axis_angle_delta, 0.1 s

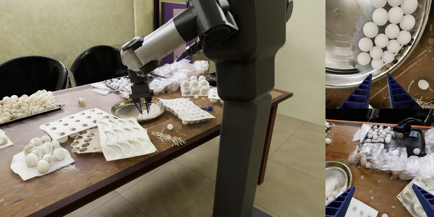R 446 -221 255, 83 11 -54, 14 -99 0, 103. L 389 131 52, -11 -9 -99, -76 -63 15, 30. Camera -464 896 543, 64 -67 -38, -72 -69 0

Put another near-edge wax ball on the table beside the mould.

left position: 0.6 0.1 0.0; rotation: 0.42 -0.15 0.89 0.5; gripper: 2.9
